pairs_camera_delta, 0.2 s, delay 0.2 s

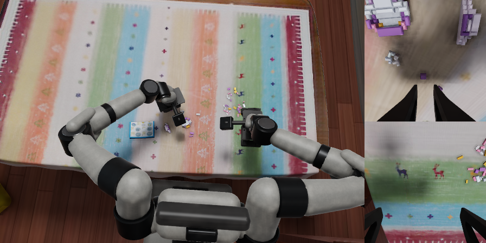R 236 37 1124, 0 29 96, 6 -95 29, 89. L -47 -58 1254, 0 29 96, -92 38 -12, 18. Camera 1221, 0 -29 -96

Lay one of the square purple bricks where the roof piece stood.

L: position x=+1 y=+1 z=+9 rotation rx=+0.6 ry=+0.0 rz=+0.1 grip=-1
